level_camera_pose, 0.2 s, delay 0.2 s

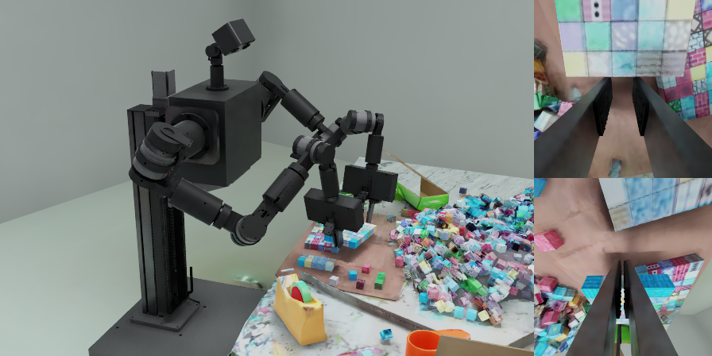R 204 792 1637, 17 95 25, -82 0 57, 2. L 298 789 1782, -11 98 -19, -83 1 56, 20. Base. Head -3 56. Camera 853, 0 34 94, 100 0 0
R551698659517595525418500557002 L574697695489598481417501556020 B500500500 E500500

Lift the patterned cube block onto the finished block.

R541699674517595525418499557003 L564698710489598481417501556020
